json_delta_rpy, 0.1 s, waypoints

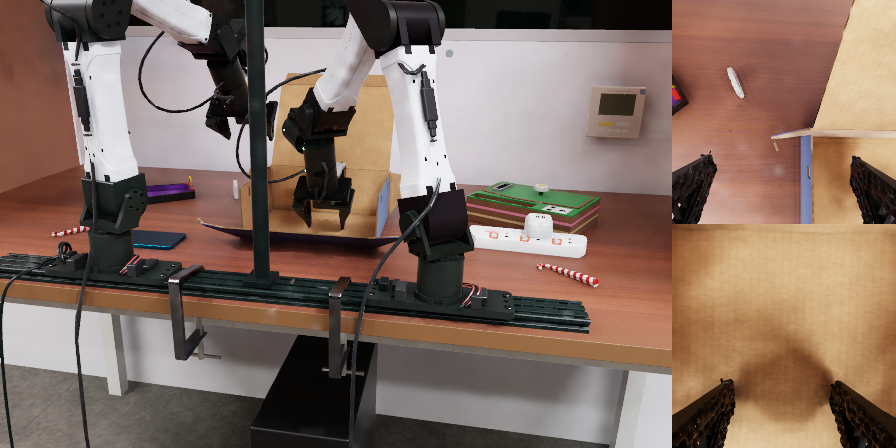R 318 -17 17, 41 2 -91, 4 -100 0, 60. L 392 163 172, 60 -3 -80, 0 -100 3, 87. Camera -749 -257 367, 93 19 -31, 20 -98 1

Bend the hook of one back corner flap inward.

{"right": {"position": {"x": -1.4, "y": -6.0, "z": -6.0}, "rotation": {"roll": -1.4, "pitch": 1.2, "yaw": -0.3}}, "left": {"position": {"x": -10.0, "y": -2.9, "z": -22.1}, "rotation": {"roll": 1.1, "pitch": 0.3, "yaw": -16.0}, "grip": 0.99}}
